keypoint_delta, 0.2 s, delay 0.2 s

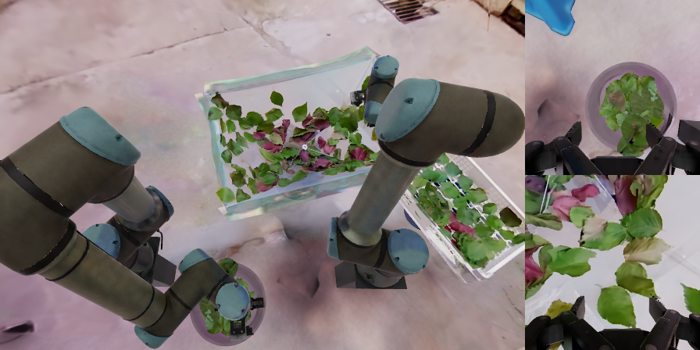R 447 908 736, 20 96 20, -2 -20 98, 87. L -53 991 34, 0 100 0, -100 0 -7, 85. Camera 1363, 1 89 45, 100 -2 0

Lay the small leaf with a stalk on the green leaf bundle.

R500501499499499507500502494 L500500500
